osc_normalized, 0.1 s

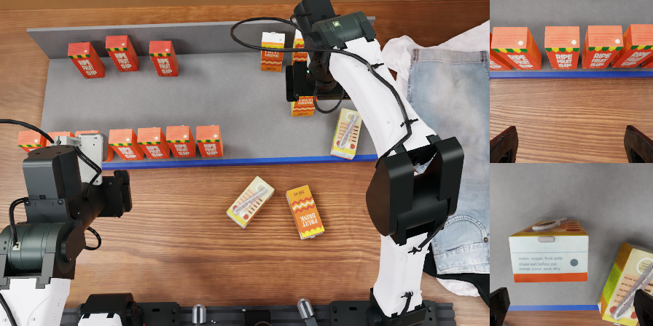R 431 -131 141, 14 -2 -99, 0 -100 2, 75. L 239 251 212, 58 0 -81, 1 -100 1, 69. Camera 38 2 901, 31 1 -95, -1 -100 -2

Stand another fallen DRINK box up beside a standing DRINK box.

[-0.085, -0.062, -0.002, -0.022, -0.100, -0.050, -0.62, 0.000, 0.000, 0.000, 0.000, 0.000, 0.000, -0.47]
